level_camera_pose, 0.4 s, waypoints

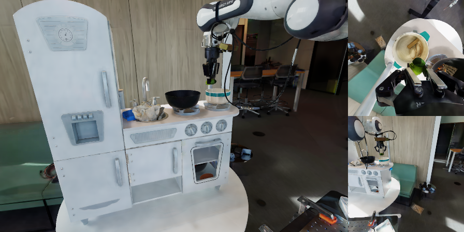R 186 121 914, -1 100 0, -62 -1 -78, 39. Camera 518, -1 31 95, 100 3 0
R546530478499600500438499422039

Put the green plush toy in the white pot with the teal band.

R550530477500600500440500420000
